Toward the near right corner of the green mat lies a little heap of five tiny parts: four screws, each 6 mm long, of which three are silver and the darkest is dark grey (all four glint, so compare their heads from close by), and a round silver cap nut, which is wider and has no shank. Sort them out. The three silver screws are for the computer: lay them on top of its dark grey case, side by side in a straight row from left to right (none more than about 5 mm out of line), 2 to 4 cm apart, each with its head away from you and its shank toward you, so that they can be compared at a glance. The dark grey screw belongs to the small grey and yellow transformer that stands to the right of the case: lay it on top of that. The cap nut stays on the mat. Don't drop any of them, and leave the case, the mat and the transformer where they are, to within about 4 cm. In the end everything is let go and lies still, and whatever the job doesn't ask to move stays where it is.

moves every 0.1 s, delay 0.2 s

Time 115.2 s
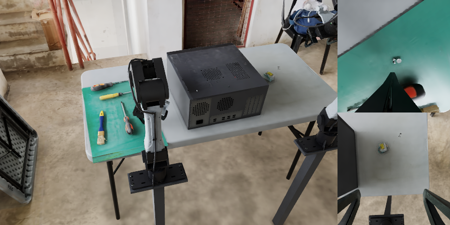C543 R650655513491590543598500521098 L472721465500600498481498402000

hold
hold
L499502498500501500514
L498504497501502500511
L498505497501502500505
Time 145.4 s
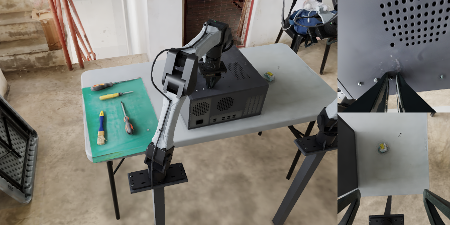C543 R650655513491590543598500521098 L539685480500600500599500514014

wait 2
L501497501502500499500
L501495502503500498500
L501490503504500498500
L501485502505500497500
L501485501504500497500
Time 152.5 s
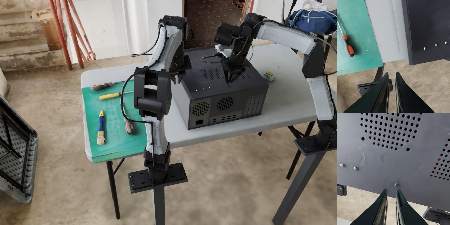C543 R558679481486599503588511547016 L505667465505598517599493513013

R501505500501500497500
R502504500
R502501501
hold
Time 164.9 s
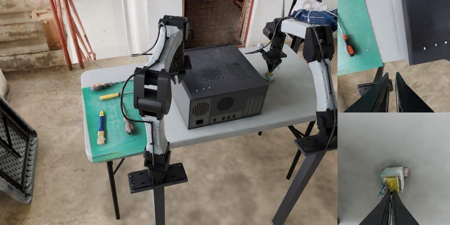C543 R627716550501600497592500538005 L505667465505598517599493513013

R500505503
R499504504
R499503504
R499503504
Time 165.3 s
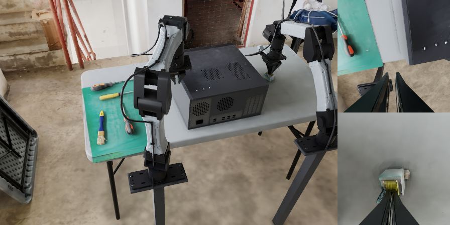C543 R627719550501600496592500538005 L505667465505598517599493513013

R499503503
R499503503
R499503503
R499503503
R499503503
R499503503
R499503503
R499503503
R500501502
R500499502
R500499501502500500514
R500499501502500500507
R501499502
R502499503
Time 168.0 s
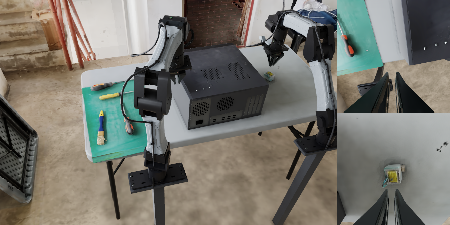C543 R626707551500600500592500539012 L505667465505598517599493513013

R502488497
R501488498
R501488499
R500489500
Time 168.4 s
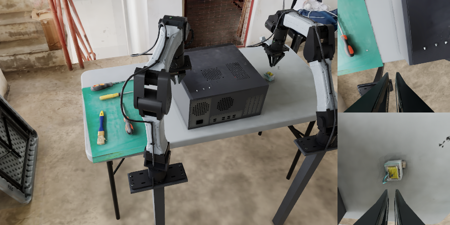C543 R627706549501600497592501539012 L505667465505598517599493513013

R500492501
R500494501
R500495501
R500497501
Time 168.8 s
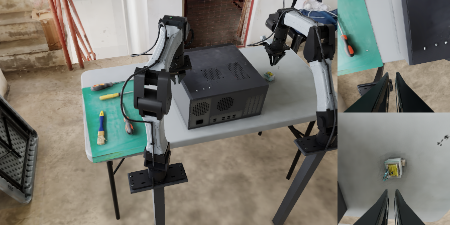C543 R627704549501600497592500539012 L505667465505598517599493513013

hold
hold
hold
hold
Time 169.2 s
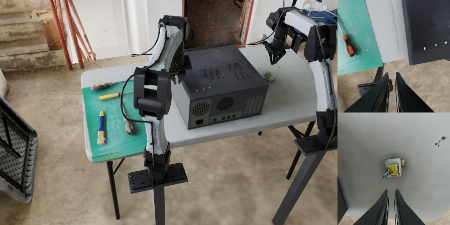C543 R627703549501600498592500539012 L505667465505598517599493513013

hold
hold
hold
hold
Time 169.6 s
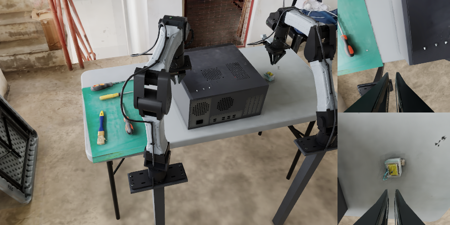C543 R627703549501600498592500538012 L505667465505598517599493513013

hold
hold
hold
hold
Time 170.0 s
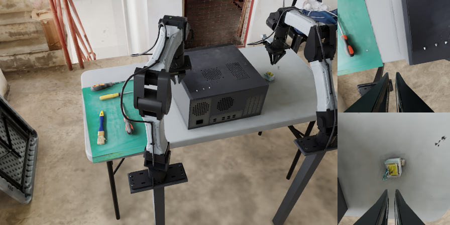C543 R627703549501600498592500538012 L505667465505598517599493513013

hold
hold
hold
hold
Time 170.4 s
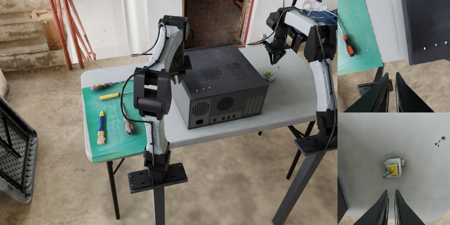C543 R627703549501600498592500538012 L505667465505598517599493513013

done
